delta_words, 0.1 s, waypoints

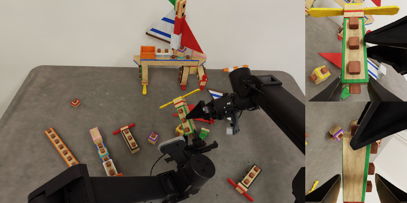R 133 528 385, -79 60 6, -55 -67 -50, 44. L 131 564 340, 19 22 96, 78 -63 -1, 31. Camera 716, 1 76 65, 100 -1 0

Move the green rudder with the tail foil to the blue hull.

R right 60 up 10 near 25 tipaway 4 cw 6 tipright 11 open 1 L left 15 up 10 away 50 tipnear 13 cw 4 tipright 6 close 31
